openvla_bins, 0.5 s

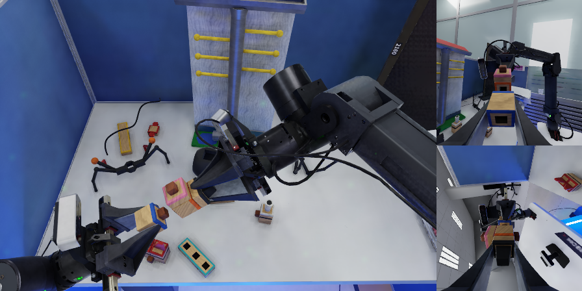R -20 64 427, -87 49 7, 38 59 71, 31. L -96 107 430, 86 -50 -8, 31 66 -69, 31. Camera 703, 1 -65 -76

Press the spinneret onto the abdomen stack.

128 128 128 128 128 128 0 128 127 128 128 128 128 0
